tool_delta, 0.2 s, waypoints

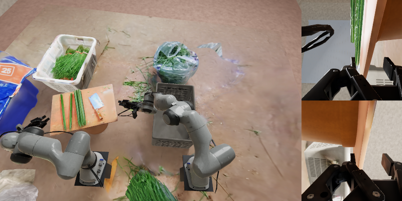R -265 1252 655, -98 -1 19, 1 -100 0, 49. L -882 1251 505, 70 -1 71, 1 100 1, 50. Camera 1638, 1 88 48, 100 -2 0

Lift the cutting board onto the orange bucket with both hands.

R503496500501500500501 L499504503499500500499
